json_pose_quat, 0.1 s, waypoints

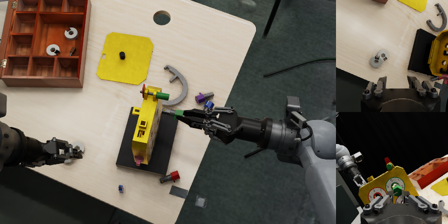R 451 150 134, -19 98 0, 85 16 -50, 19. L 276 336 102, 29 -30 -91, 44 -80 41, 48. Camera 108 33 1015, 35 15 -92, 40 -92 0
{"right": {"position": [0.451, 0.150, 0.134], "rotation": [0.644, -0.576, -0.409, -0.296], "gripper": 0.019}, "left": {"position": [0.276, 0.336, 0.102], "rotation": [0.189, 0.942, 0.256, 0.104], "gripper": 0.048}}

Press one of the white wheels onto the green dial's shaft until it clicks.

{"right": {"position": [0.451, 0.150, 0.135], "rotation": [0.643, -0.575, -0.410, -0.295], "gripper": 0.000}, "left": {"position": [0.274, 0.352, 0.092], "rotation": [0.171, 0.946, 0.255, 0.102], "gripper": 0.049}}
